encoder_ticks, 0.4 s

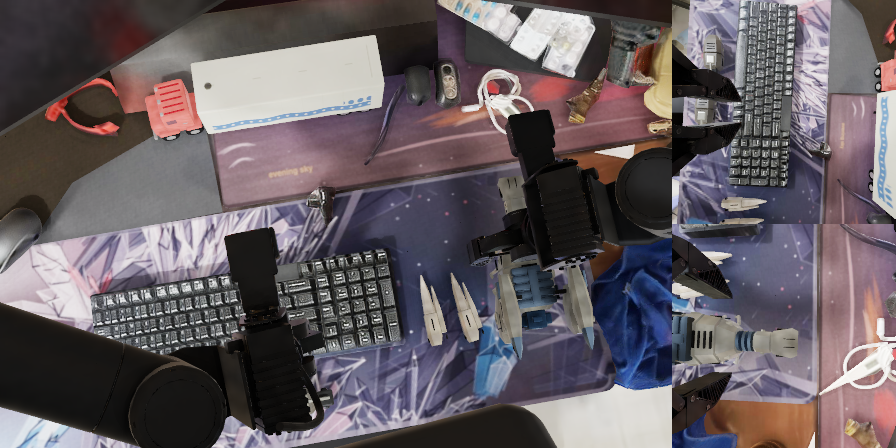R joints 105 -116 -73 -118 -142 25 -61, 303 -226 37, 1 1 -100, 0 -100 -1, 92. L joints -99 38 -132 -151 145 -32 73, 241 91 124, 21 1 -98, 4 -100 0, 29. Camera 167 36 1088, 19 -3 -98, -17 -99 0
3239,730,1213,701,437,2334,1357,92,920,2479,541,329,3696,1689,2873,29

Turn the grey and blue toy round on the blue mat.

3217,748,1202,676,409,2345,1333,92,920,2479,541,329,3696,1689,2873,29
